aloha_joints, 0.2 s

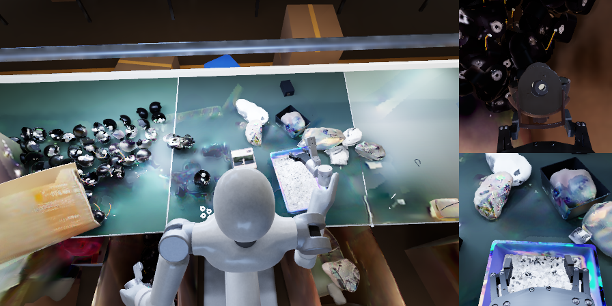R joints -6 13 25 -117 -15 54 52, 458 -333 183, 79 19 -59, 25 -97 1, 71. L joints 49 20 -29 -54 -22 32 -34, -166 464 -208, -1 -16 -99, 57 -81 12, 59. Camera -110 46 1288, 47 -1 -89, -4 -100 -1
[0.851, 0.355, -0.507, -0.949, -0.378, 0.556, -0.602, 0.84, -0.104, 0.222, 0.434, -2.049, -0.265, 0.942, 0.909, 1.00]

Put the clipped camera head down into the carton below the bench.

[0.764, 0.346, -0.479, -0.828, -0.342, 0.515, -0.529, 0.26, -0.104, 0.222, 0.434, -2.049, -0.265, 0.942, 0.909, 1.00]
